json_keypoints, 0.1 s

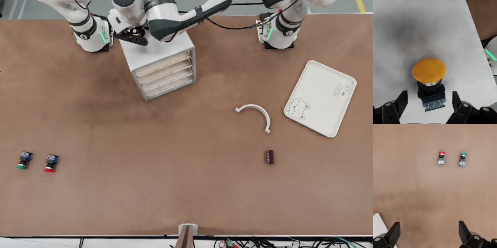R 515 -573 506, 2 -1 -100, -4 -100 1, 89. L 172 -180 308, -49 -9 -87, -18 -96 21, 70. Camera 867 25 1045, -33 -2 -94, 0 100 -3
{"right": {"points": [511.9, -571.6, 626.1, 516.8, -519.2, 505.4, 512.4, -627.7, 506.9]}, "left": {"points": [230.3, -169.4, 411.8, 163.4, -223.9, 316.9, 180.1, -137.0, 298.3]}}

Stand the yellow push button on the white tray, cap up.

{"left": {"points": [230.7, -171.0, 411.7, 163.6, -225.6, 317.2, 180.0, -138.9, 298.4]}}
